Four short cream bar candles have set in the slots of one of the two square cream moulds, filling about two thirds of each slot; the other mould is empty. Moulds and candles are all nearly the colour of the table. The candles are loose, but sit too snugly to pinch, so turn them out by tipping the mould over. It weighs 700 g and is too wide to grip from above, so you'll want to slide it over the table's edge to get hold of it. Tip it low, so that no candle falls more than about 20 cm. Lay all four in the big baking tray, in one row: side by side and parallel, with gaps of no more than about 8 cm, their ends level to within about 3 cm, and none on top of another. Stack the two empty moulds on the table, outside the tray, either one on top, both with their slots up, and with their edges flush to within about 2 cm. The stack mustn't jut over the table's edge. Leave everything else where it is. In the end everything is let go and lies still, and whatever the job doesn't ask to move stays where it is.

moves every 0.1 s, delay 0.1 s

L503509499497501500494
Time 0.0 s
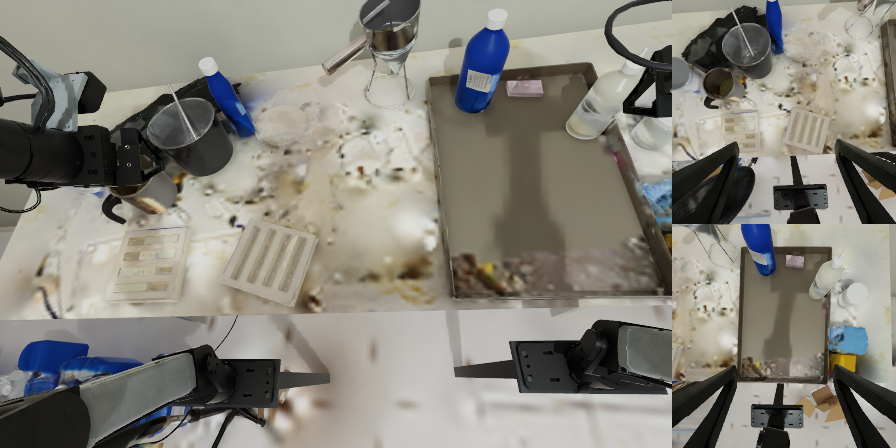C564 R584589323496590544600503502098 L408588312499587550600501501098

L507519498495503500494
L512532496491505500484
L514537496490506501487
L514534497492506501493
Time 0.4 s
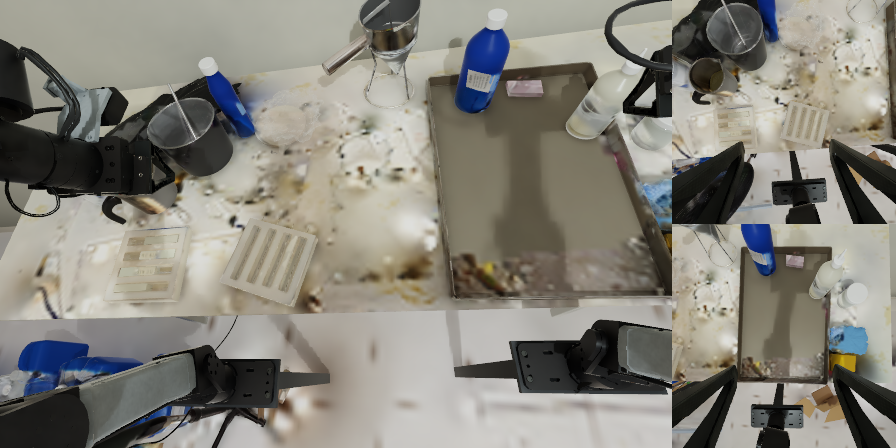C564 R584589323496590544600503502098 L411597310502592540600500496080

L513534498492506502486
L513535498492506502486
L514537498491506503492
L514540498490506503485
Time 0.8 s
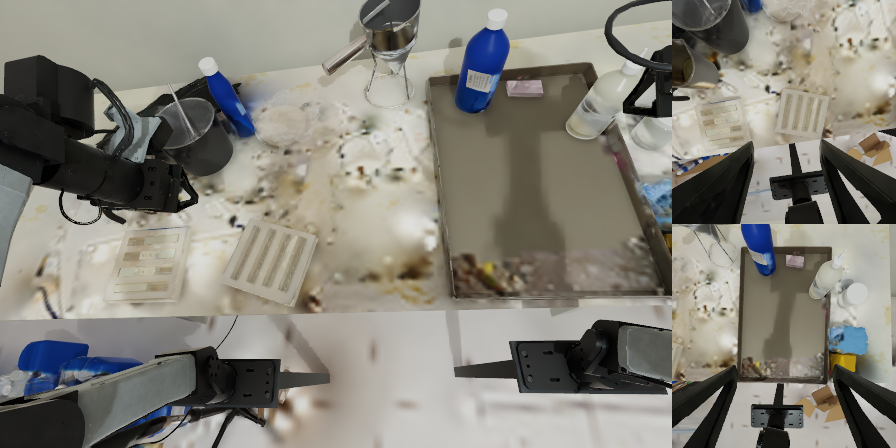C564 R584589323496590544600503502098 L416608308503595530599500488067

L514541499490506503486
L513542499489506503493
L513542499490505503488
L513542499491505503488
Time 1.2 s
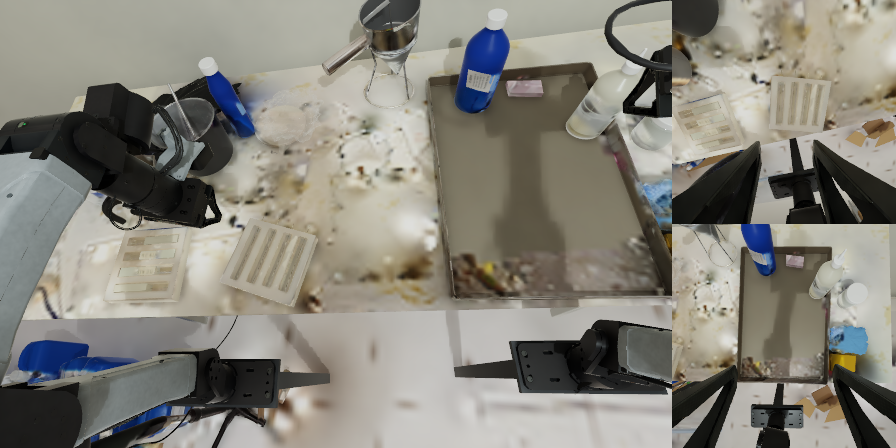C564 R584589323496590544600503502098 L421621307503599517598500479048

L513543498491504503493
L512543499492503503491
L512544499493503503491
L512544499494502503495
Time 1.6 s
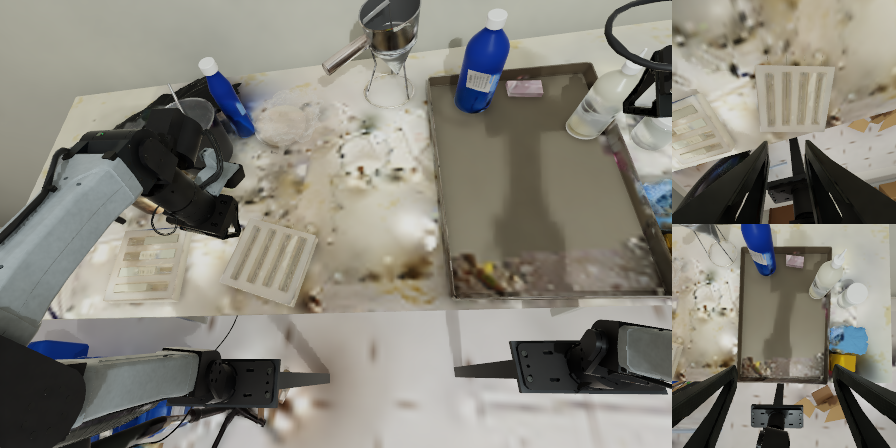C564 R584589323496590544600503502098 L425635306502600506596500473033

L510541500496501502500
L508536502497500502500
L506530502
L505524502
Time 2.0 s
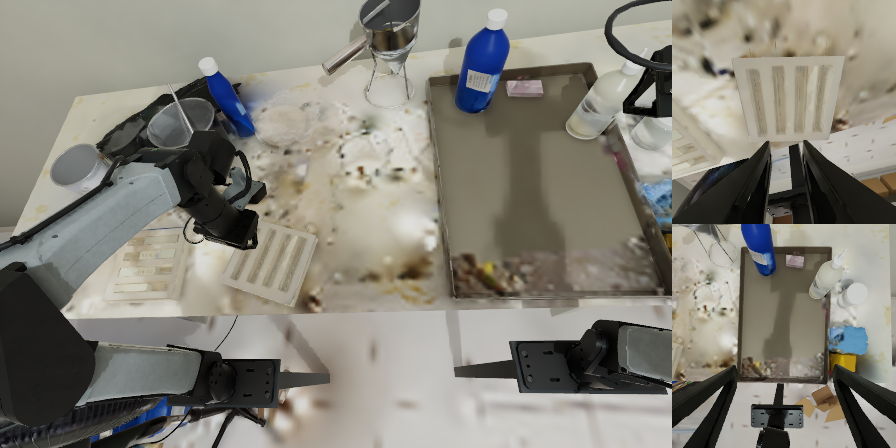C564 R584589323496590544600503502098 L428647306500600501596500470033

L504520501
L502514500
L502512499
L502512498
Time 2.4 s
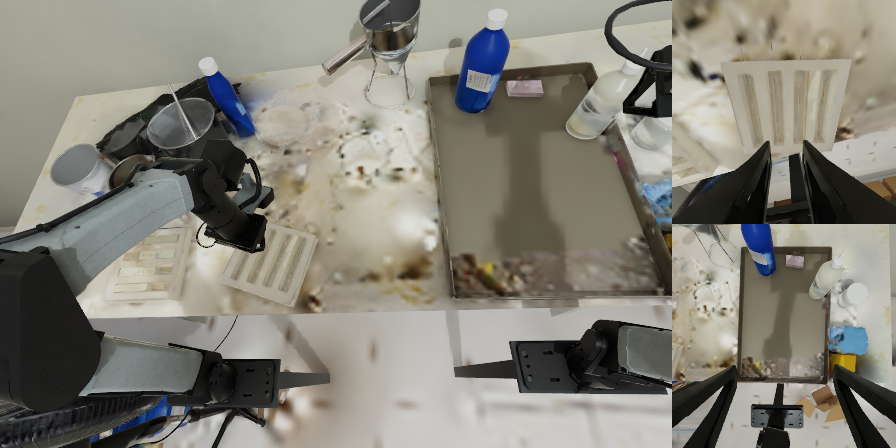C564 R584589323496590544600503502098 L429651307500600503596501471033

L502513497
L501513496497499501500
L501513496497499501500
L501512495497499501500
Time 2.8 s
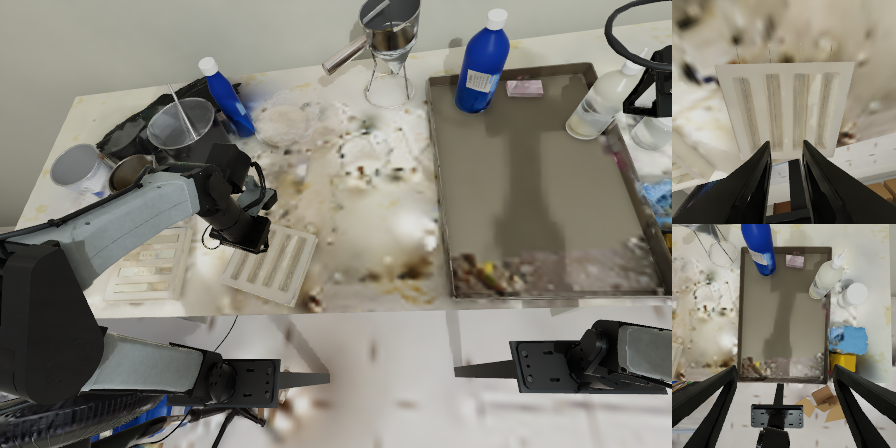C564 R584589323496590544600503502098 L430654307500600503596501471033

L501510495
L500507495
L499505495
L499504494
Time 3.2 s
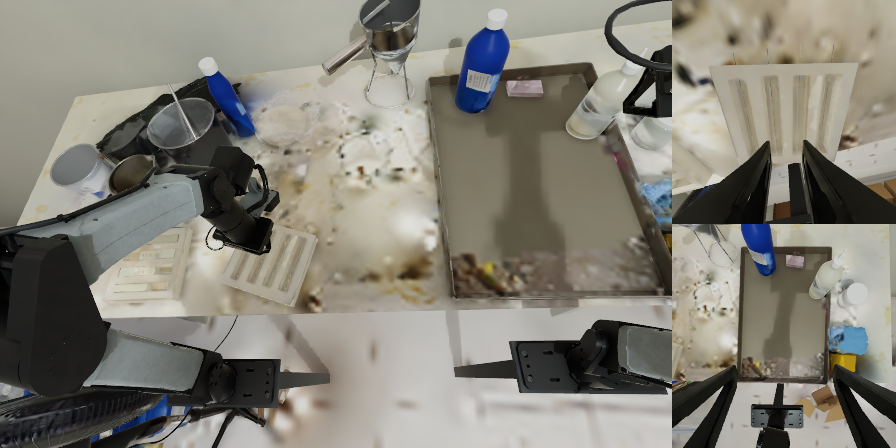C564 R584589323496590544600503502098 L430656308500600503596501471033

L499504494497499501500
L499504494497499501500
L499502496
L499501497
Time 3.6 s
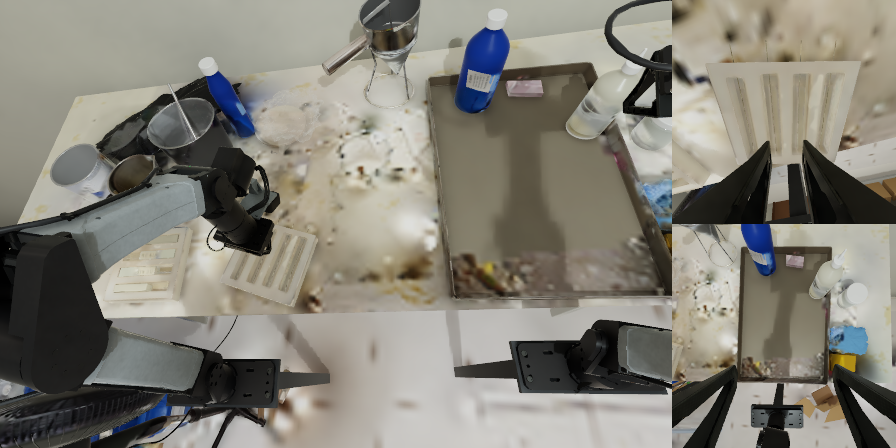C564 R584589323496590544600503502098 L430656307500600502596501471033

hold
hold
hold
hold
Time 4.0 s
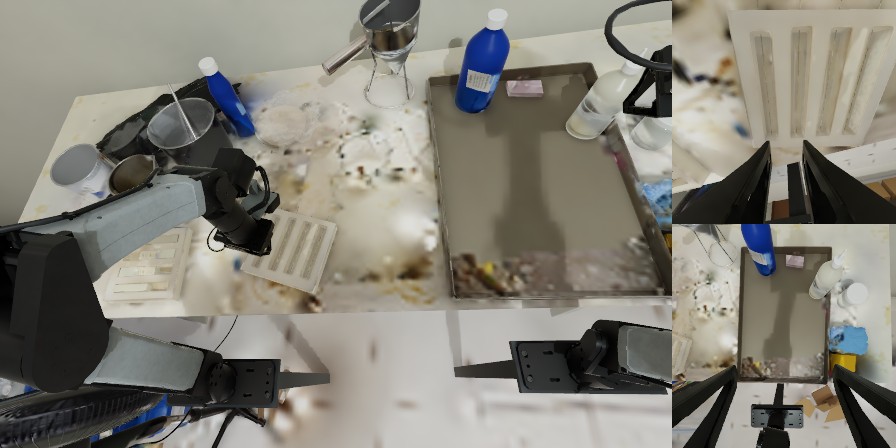C564 R584589323496590544600503502098 L430657307499600502596501472033

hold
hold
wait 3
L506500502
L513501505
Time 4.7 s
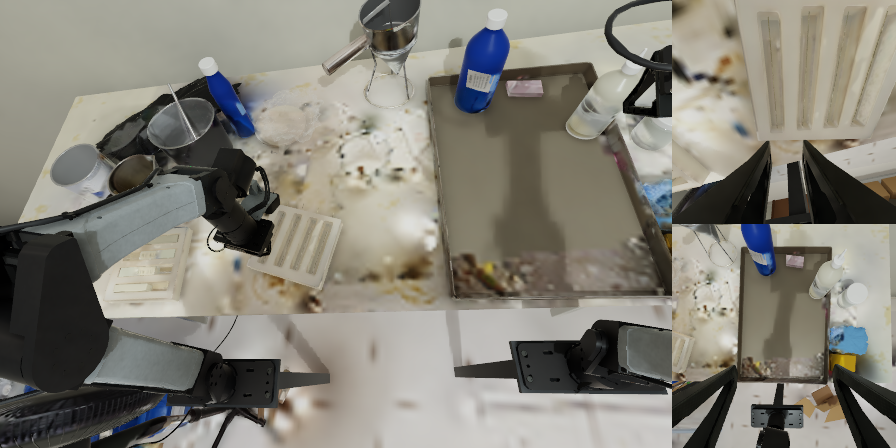C564 R584589323496590544600503502098 L430657306499600501596501472033

L518503508
L519502512
L517500515503498499500
L515499515504498499500
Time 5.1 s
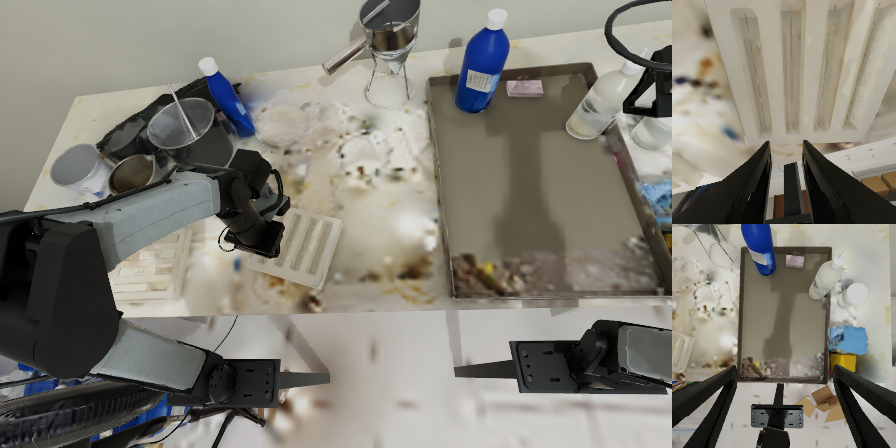C564 R584589323496590544600503502098 L435659306498600498595501470033

L512498514504498499500
L509500513504498499500
L506502513504498499500
L505505513504499499500
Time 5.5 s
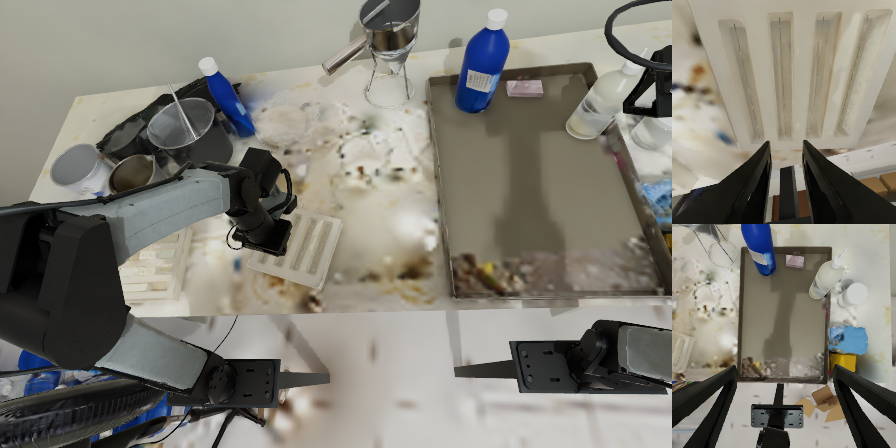C564 R584589323496590544600503502098 L438660307498600498596501471033

L504506512504499499500
L504505511504500499500
L503503509503500499500
L503501507
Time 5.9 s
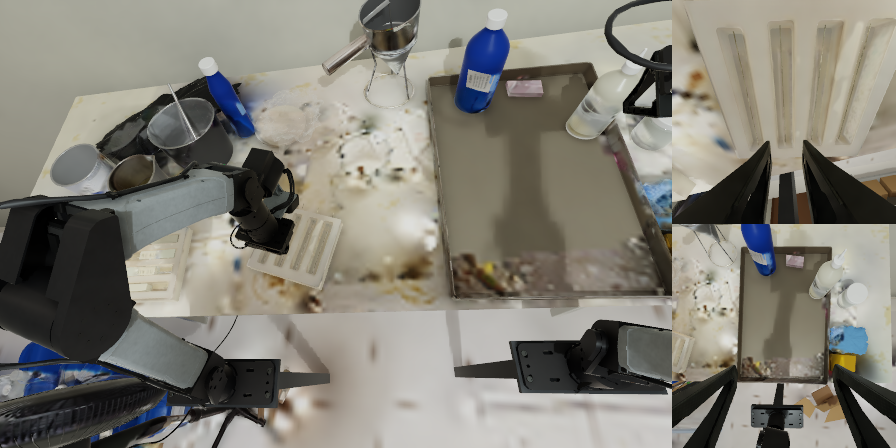C564 R584589323496590544600503502098 L438661309499600500596501471033

L502501506
L502500505
L502500506
L502500505
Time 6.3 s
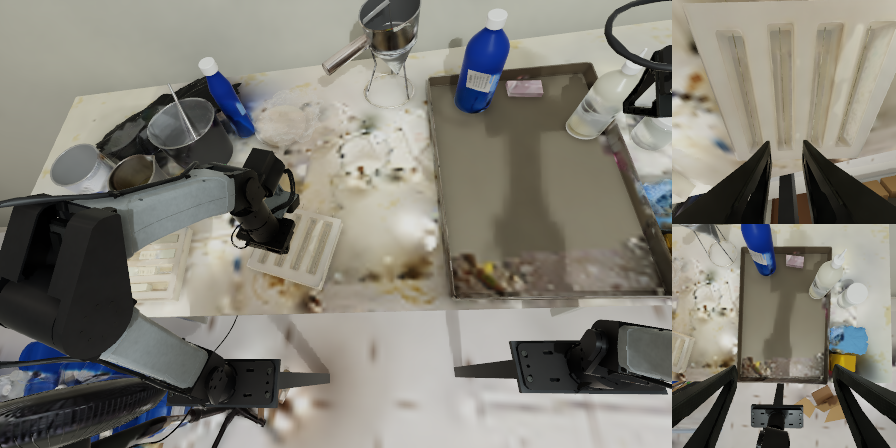C564 R584589323496590544600503502098 L439662309499600500596501471033

L501500504
L501499503
L501499502
L500499502
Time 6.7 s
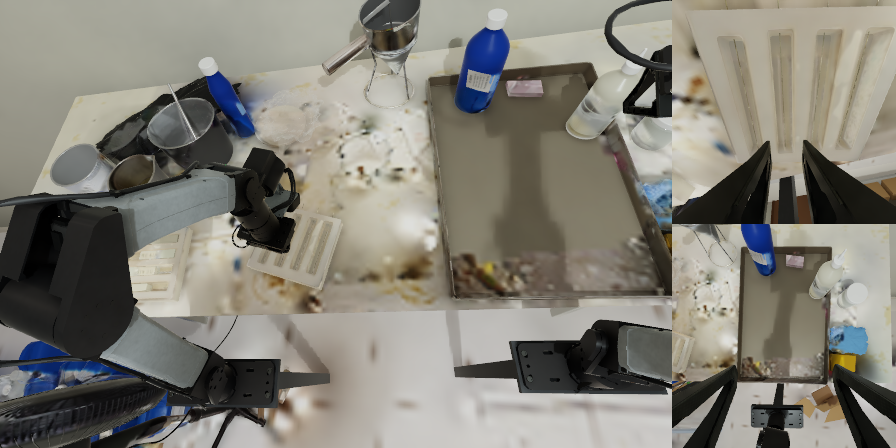C564 R584589323496590544600503502098 L439662310499600501596501471033

hold
hold
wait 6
L505501503
L509503506
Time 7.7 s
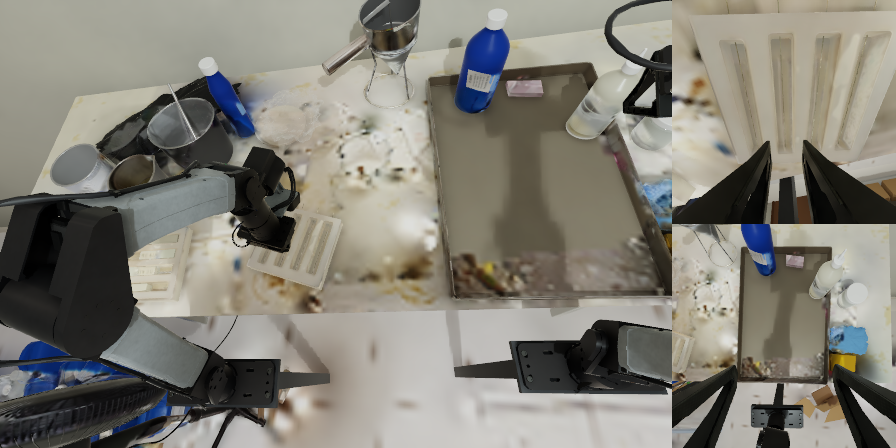C564 R584589323496590544600503502098 L439662310499600501596501471033

L512503508500499500500
L509503504
L507502503
L506502503
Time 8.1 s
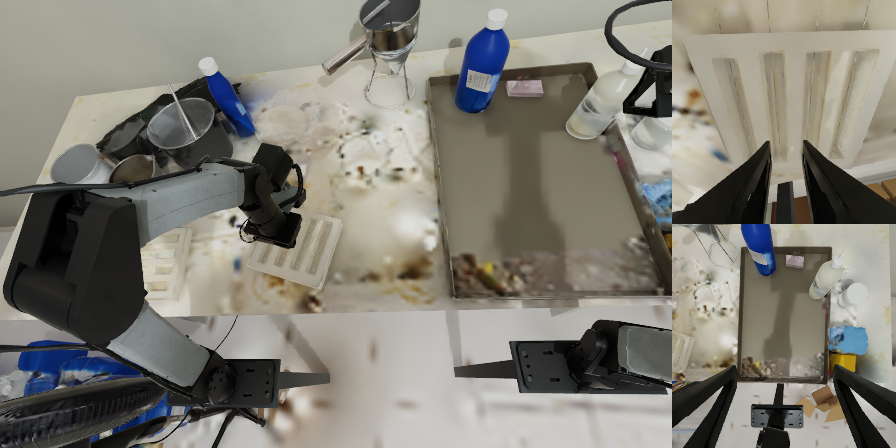C564 R584589323496590544600503502098 L442663312499600501596501471033

L507502504
L508502505
L508502505
L506502503
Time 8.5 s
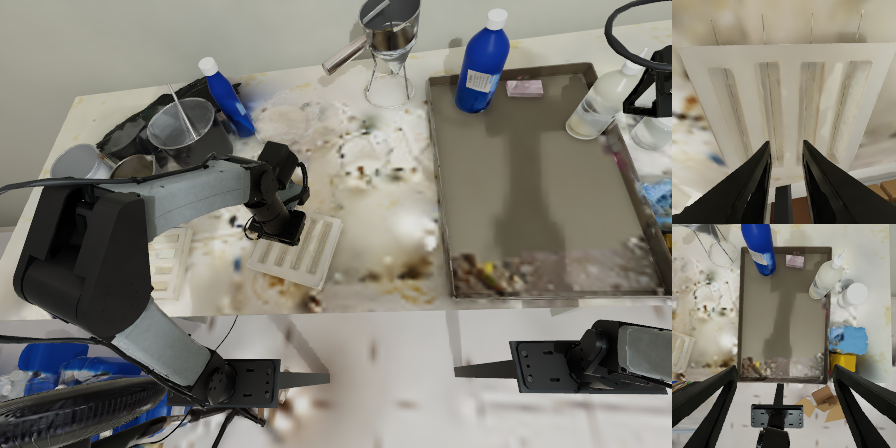C564 R584589323496590544600503502098 L444663314499600501596501471033

L503501501
hold
hold
hold
